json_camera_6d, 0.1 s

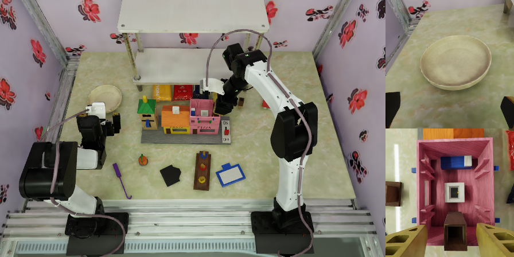R 83 -82 957, -44 46 77, 0 -86 51, 42. L -348 -49 1015, -20 -60 77, 98 -4 21, 93. Camera 952, 0 -49 -87
{"right": {"position": [0.083, -0.082, 0.957], "rotation": [-0.900, -0.223, -0.376, -0.002, -0.859, 0.513], "gripper": 0.042}, "left": {"position": [-0.348, -0.049, 1.015], "rotation": [0.096, -0.798, -0.595, 0.976, -0.042, 0.215], "gripper": 0.093}}

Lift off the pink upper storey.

{"right": {"position": [0.082, -0.079, 0.968], "rotation": [-0.907, -0.216, -0.362, 0.009, -0.869, 0.495], "gripper": 0.042}, "left": {"position": [-0.348, -0.049, 1.015], "rotation": [0.097, -0.797, -0.596, 0.976, -0.042, 0.215], "gripper": 0.093}}
